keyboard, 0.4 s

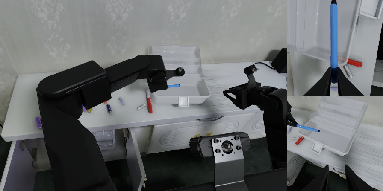R 381 505 516, -43 57 70, 85 0 53, 29. L 123 580 587, 18 91 38, 25 33 -91, 10. Base. Camera 1022, 9 73 67, 99 -12 0

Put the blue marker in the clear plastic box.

L> d84 f5 w19 i2 e8 j3 x10 B 0 0 -0.1
